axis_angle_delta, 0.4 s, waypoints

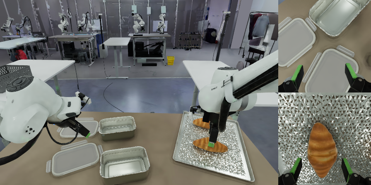R 495 -367 50, -1 -1 -100, 92 -38 -1, 83. L 475 218 118, 47 -19 -86, -55 -82 -12, 82. Camera -80 -44 573, 90 1 -44, 1 -100 -1

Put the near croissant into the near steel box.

right position: 0.0 -0.1 -2.6; rotation: 0.49 -0.59 -0.64 0.8
